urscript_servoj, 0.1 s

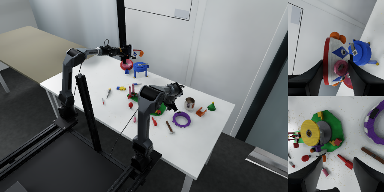R joints 0 97 -61 34 51 -8, 350 -208 135, 22 40 -89, -17 -88 -44, 59. L joints -6 107 -86 10 4 61, 573 235 271, 91 -6 -40, -40 -30 -87, 46. Camera -458 -636 948, 63 45 -63, 59 -81 1
servoj([0.0024, 1.6881, -1.0639, 0.5852, 0.8897, -0.1355]) # right
rq_move(104) # right
servoj([-0.1086, 1.8705, -1.4998, 0.1662, 0.0783, 1.0628]) # left
rq_move(136) # left

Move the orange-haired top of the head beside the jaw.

servoj([-0.0577, 1.8827, -1.4112, 0.0763, -0.0608, 1.1379]) # left
rq_move(170) # left
